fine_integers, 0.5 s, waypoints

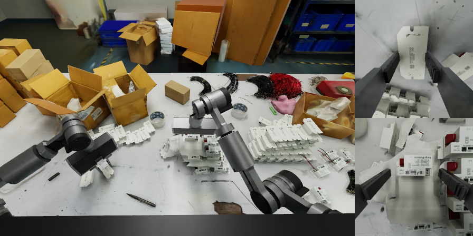R 591 -65 104, 38 -2 -92, -5 -100 0, 76. L 467 308 28, 1 -1 -100, -72 69 -1, 37. Base. Head 0 48. Camera 144 1 716, 67 0 -74, -1 -100 0
59060,-6496,10404,30677,-765,6133,7558,46711,30792,2849,-12327,28871,-154,3720,0,0,0,-3,8373

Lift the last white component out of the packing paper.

59990,-6391,8034,30691,-768,6108,7469,46695,30775,2821,-12333,28881,-158,5122,0,0,0,0,8363
